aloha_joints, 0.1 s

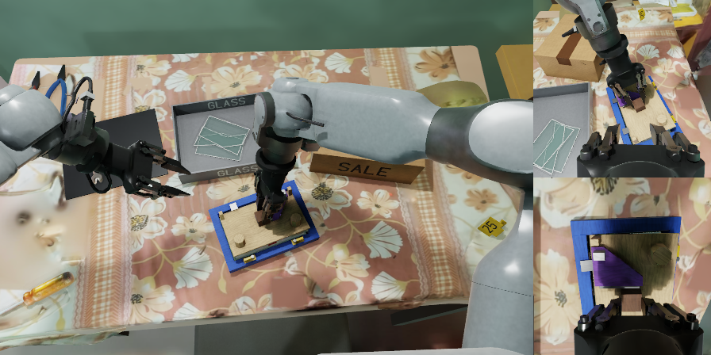R joints 47 75 -99 81 -119 26 63, 406 26 53, -32 19 -93, -92 -32 25, 28. L joints -91 -49 141 -102 -83 -9 55, 420 168 219, 0 -67 -74, -100 0 0, 44. Camera 117 26 916, 41 -1 -91, -4 -100 0
[-1.581, -0.860, 2.457, -1.777, -1.443, -0.159, 0.953, 0.49, 0.821, 1.312, -1.728, 1.406, -2.079, 0.454, 1.101, 0.31]

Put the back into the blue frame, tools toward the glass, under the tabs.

[-1.581, -0.860, 2.457, -1.777, -1.443, -0.159, 0.953, 0.50, 0.823, 1.306, -1.724, 1.416, -2.081, 0.453, 1.080, 0.00]
